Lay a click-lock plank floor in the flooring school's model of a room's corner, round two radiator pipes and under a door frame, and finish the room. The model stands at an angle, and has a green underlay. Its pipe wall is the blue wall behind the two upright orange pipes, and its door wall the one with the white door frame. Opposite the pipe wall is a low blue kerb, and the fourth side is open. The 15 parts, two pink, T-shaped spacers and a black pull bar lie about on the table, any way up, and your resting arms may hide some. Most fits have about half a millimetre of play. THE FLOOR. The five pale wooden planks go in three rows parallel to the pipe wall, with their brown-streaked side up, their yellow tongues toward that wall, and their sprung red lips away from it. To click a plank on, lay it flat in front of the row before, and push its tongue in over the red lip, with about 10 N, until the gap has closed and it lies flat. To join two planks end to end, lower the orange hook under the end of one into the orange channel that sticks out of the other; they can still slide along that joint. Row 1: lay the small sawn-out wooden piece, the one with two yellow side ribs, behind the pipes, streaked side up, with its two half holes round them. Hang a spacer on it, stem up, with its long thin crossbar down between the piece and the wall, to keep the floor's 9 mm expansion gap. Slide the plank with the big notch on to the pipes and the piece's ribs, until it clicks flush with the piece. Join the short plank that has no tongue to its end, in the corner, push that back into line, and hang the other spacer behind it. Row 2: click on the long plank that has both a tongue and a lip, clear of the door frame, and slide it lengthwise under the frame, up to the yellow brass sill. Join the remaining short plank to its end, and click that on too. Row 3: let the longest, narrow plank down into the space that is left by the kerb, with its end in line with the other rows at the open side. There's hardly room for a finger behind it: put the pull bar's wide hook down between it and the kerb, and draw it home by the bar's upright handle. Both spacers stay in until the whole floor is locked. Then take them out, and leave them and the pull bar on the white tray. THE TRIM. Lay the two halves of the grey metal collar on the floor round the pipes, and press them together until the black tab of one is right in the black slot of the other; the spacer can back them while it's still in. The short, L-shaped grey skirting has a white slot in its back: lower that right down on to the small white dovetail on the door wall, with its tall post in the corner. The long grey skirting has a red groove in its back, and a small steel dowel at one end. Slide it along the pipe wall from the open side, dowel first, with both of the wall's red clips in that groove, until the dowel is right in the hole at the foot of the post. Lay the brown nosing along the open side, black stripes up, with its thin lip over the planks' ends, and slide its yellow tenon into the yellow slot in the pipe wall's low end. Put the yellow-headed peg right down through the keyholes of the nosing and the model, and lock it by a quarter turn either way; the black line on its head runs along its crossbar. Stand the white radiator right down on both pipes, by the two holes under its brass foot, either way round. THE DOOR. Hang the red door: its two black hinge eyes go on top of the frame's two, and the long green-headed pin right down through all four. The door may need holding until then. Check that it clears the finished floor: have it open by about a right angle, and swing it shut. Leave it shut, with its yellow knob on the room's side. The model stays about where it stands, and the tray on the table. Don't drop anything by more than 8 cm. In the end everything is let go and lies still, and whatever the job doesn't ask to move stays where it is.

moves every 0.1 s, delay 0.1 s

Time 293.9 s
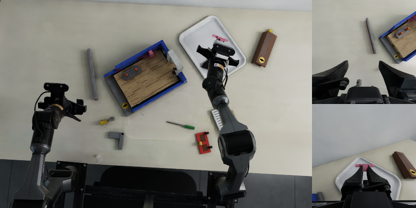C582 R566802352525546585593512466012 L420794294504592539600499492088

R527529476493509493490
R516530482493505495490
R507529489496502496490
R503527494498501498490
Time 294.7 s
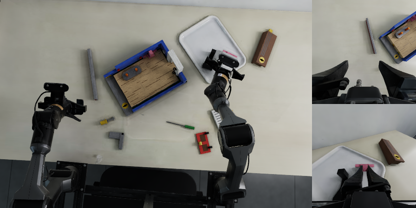C582 R576820344537552576589502455012 L420794294504592539600499492088

R499505499
R499502499
R499502499
R498501499
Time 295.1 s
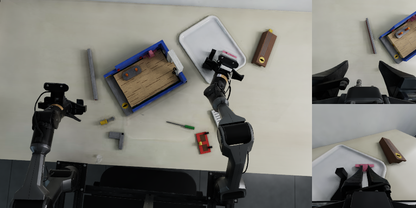C582 R576821344538552577589502455012 L420794294504592539600499492088

R498501499
R498501498
R499501499
R498501499
R498501498
R499501498
R498501499
R498501499
R499501498
R499501499500500499517 L506492504500504499460
R500500500500500500517 L512485509500507498460
R499500500500500500512 L530481520501515495462
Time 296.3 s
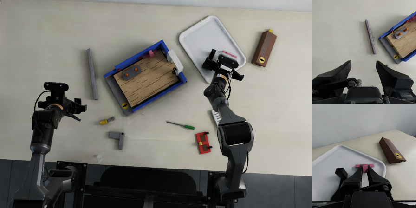C582 R576821344538552577589502455021 L421792295505591541599499490063

L545485528500522493481
R496493496 L561491536502529490493
R493485492 L569494540504533489500
R490475488500498500500 L573498542507533488500
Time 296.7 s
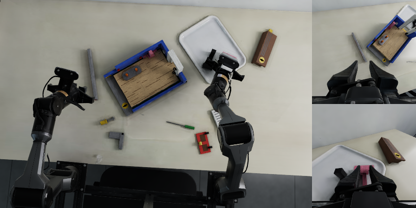C582 R577820343539552576588502453027 L438785308527587541592490461035

R488468486 L574500544509533488500
R477459490501490504500 L574504545512530488500
R469452494502484509500 L574506545514528488500
R459444488501474514500 L572512544516524488500
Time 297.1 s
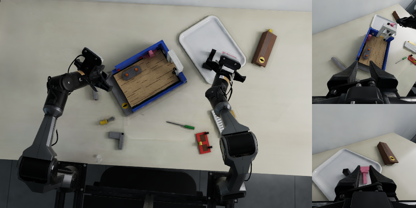C582 R572807340531552579591508459027 L462786324553576538571486431035

R453440480499467516500 L570517544517522489500
R461449458492466513500 L562523539516517491500
R469461439485468508500 L555526534515513493500
R488481424478475500500 L542528525511508495500
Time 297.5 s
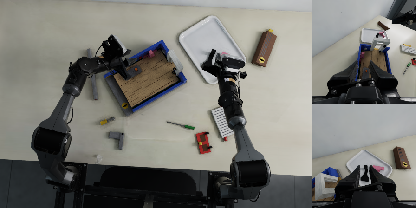C582 R560788331493558581597523492027 L483792338568562538553494415035

R504496417474483495500 L533527519508506497500
R520509417472493491500 L522523511505504498500
R529515420472499488500 L515519506502502499500
R532517430476503488500 L509512501
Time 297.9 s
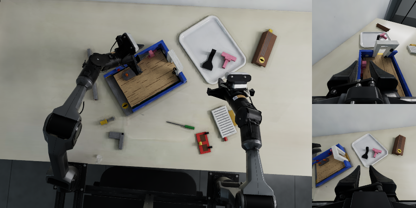C582 R564786305487579560599516500027 L490800344571557541550500413035

R533517439479505489500 L506507499
R528517451484505491500 L505504497
R523516460488505492500 L504503497
R515515473492504494500 L504504497
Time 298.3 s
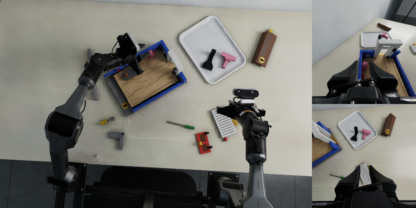C582 R573791289498589545600505494027 L491801344571557541550500413035

R509514482495503496500 L504504497
R504509490497501498500 L504503497
R501504495 L504503497
R500501498 L504504497
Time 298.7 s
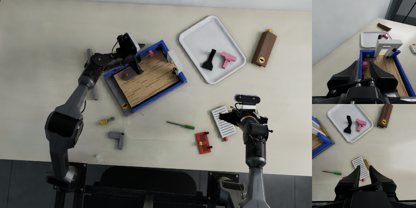C582 R576794284502592539600501491027 L491801344571557541550500413035

R500501498 L504504497
R500500498 L504504496
R500500498 L504504497
R500501498 L504504497
R500501498 L504504496
R500501498 L504504496
R500500498 L504505496
R500501498 L504505496
L504505496
L504505496
L504505496
L504504497
L502503497
L501502498
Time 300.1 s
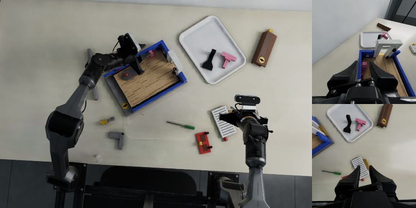C582 R576795283503592539600501491027 L492802344571557541550500413035

L501501498
L501501498
L505508500
L509514501
L510516502500500499500
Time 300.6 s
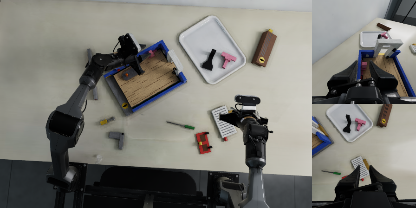C582 R576795283503592539600501490027 L493804344571557540549499413035

L509513503
L506508503
L504506503
L504505504
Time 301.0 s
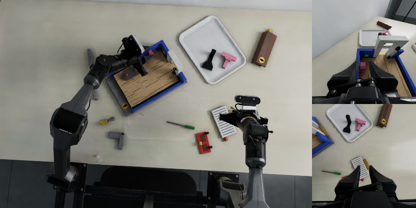C582 R576795283503592539600501490027 L495808344572557540549499413035

L504506504
L504506503
L504507503
L503504502
